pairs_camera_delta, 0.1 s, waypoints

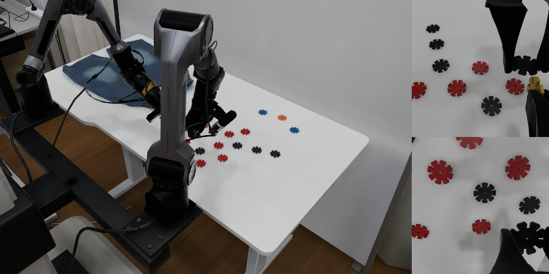R -29 -16 1066, -18 66 73, -61 50 -61, 31. L -75 -41 1093, 69 72 -8, -61 51 -61, 2. Camera 794, 0 -76 -66

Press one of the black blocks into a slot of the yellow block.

R: position x=-5 y=-3 z=+4 rotation rx=-0.2 ry=-0.4 rz=+0.3 grip=-31 | L: position x=+1 y=+0 z=+0 rotation rx=+0.1 ry=+0.2 rz=+0.0 grip=-2
